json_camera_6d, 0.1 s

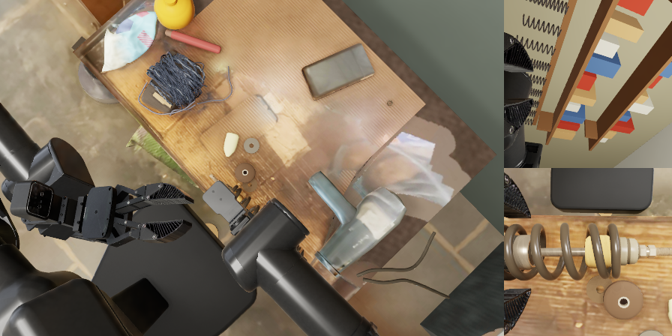R 24 130 1024, 6 2 100, 70 -71 -3, 76. L -102 63 669, 92 -8 -37, -5 94 -33, 29. Camera 1061, 0 -10 -100
{"right": {"position": [0.024, 0.130, 1.024], "rotation": [-0.710, -0.702, 0.060, 0.702, -0.712, -0.027], "gripper": 0.076}, "left": {"position": [-0.102, 0.063, 0.669], "rotation": [-0.380, -0.322, -0.867, -0.048, 0.943, -0.329], "gripper": 0.029}}

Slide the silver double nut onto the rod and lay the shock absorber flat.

{"right": {"position": [0.027, 0.133, 1.024], "rotation": [-0.709, -0.702, 0.072, 0.702, -0.712, -0.024], "gripper": 0.076}, "left": {"position": [-0.102, 0.063, 0.668], "rotation": [-0.380, -0.322, -0.867, -0.049, 0.943, -0.329], "gripper": 0.030}}
